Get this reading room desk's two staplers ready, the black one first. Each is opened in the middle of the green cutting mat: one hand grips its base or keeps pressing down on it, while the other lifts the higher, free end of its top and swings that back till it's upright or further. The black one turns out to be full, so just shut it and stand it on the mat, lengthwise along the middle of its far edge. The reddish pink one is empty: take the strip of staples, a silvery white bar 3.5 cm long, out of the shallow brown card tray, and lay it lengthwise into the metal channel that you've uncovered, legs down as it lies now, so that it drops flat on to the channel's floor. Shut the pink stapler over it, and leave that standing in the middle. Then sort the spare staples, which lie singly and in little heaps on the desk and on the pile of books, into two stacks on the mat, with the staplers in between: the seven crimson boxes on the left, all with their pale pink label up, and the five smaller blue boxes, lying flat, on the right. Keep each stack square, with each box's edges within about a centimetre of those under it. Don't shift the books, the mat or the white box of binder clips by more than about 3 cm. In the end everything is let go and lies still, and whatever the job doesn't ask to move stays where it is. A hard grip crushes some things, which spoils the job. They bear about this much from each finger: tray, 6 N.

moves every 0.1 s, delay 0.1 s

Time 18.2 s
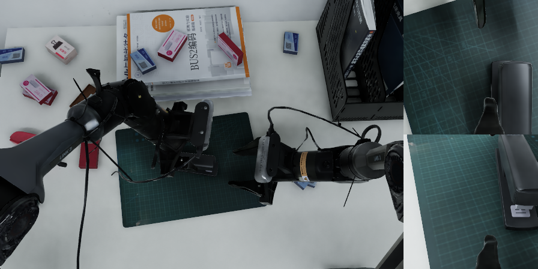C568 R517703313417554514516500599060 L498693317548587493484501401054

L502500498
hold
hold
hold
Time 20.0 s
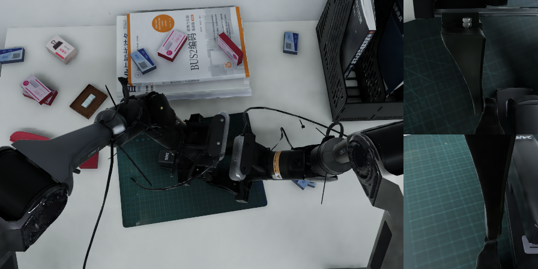C568 R505710316416553513516502599060 L506704315549587490483498402054

R495506502 L500500503
R498504501 L500500503
R500503501 L500500503
R500503501
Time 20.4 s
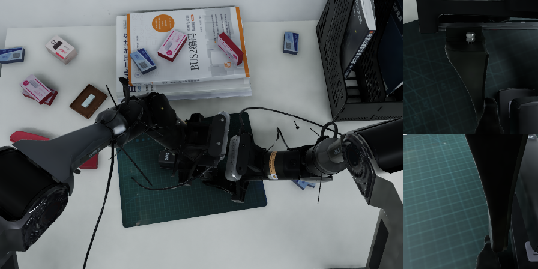C568 R504710316416553513516501599060 L506704316549587491483499401054

R500503501
R500503501501500498491 L500500500500500500491
R500502501501500499491 L500500500500500500491
R500501500501500499482 L500500500500500500493
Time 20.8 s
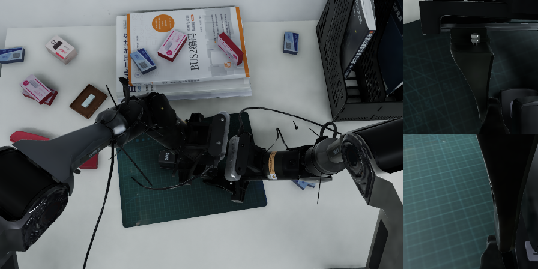C568 R504711316417554513516501599054 L506704316549587491483500401047

R500501500501500500482
R500500500500500500482
R500500499500500500482
R500500499500500500482
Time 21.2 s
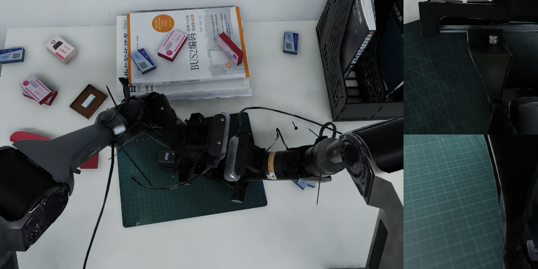C568 R504711316417554514516500599033 L506704316549587491483500401043

R500500499500500500491
R500500499500500500491
R500500499500500500491
hold
